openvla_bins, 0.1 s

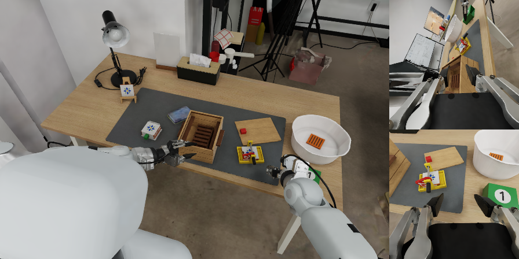R 334 154 1043, 10 -7 99, 99 14 -9, 75. L -1 76 1040, 83 -11 55, -3 97 24, 37. Camera 968, 0 -66 -75

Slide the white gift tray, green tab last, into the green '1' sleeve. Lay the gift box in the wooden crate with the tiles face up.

149 133 125 116 134 140 254 107 124 133 111 124 110 91
